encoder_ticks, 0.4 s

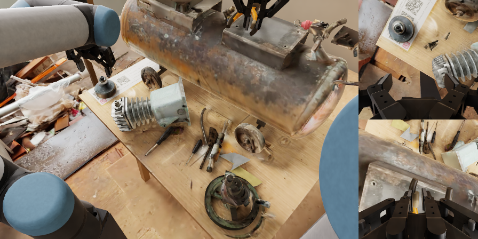R joints -165 -86 82 -88 -91 199, 478 -44 387, 5 0 -100, 6 100 0, 14. L joints -187 -97 121 -114 -90 -6, 418 396 192, 0 0 -100, -1 -100 0, 85. Camera -112 -17 729, 60 16 -79, 25 -97 -1
175,1070,2980,1041,1014,4310,14,-75,943,3426,751,1025,1976,85

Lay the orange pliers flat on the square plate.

174,1069,2989,1034,1015,4310,3,-73,945,3428,749,1021,1976,85
